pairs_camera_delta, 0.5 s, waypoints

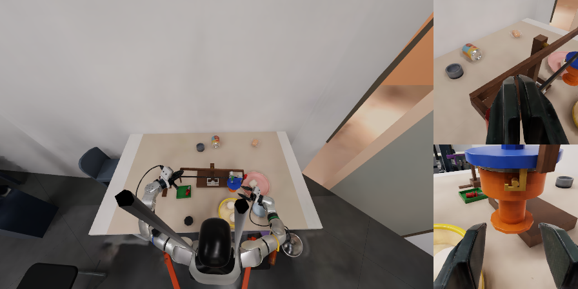R 149 284 1008, -89 -31 32, 45 -68 58, 47. L -184 145 867, 68 -40 62, 72 54 -44, 3. Camera 1077, 0 -63 -78

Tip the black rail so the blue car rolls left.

R: position x=-1 y=+0 z=+0 rotation rx=-0.4 ry=+0.7 rz=+0.2 grip=+1 | L: position x=-23 y=-9 z=+2 rotation rx=-0.2 ry=-1.3 rz=-0.3 grip=-1
